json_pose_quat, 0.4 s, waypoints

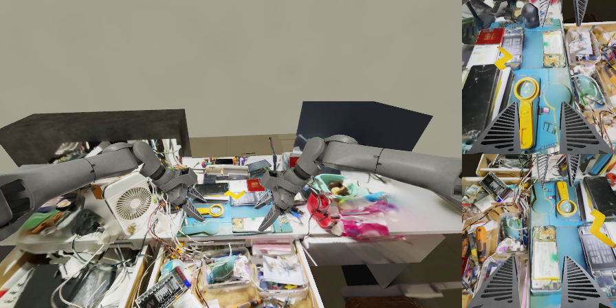R 519 -78 72, -1 48 -88, 100 2 0, 91. L 566 151 60, 7 -52 -85, -100 -5 -5, 79. Base. Camera 50 25 666, 84 1 -54, 0 -100 -1
{"right": {"position": [0.519, -0.078, 0.072], "rotation": [0.178, -0.677, -0.692, -0.174], "gripper": 0.091}, "left": {"position": [0.566, 0.151, 0.060], "rotation": [0.168, 0.692, -0.668, 0.216], "gripper": 0.079}, "base": [0.000, 0.000, 0.000]}

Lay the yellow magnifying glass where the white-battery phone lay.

{"right": {"position": [0.518, -0.078, 0.072], "rotation": [0.177, -0.677, -0.692, -0.177]}, "left": {"position": [0.550, 0.153, 0.078], "rotation": [0.166, 0.695, -0.665, 0.218], "gripper": 0.082}}
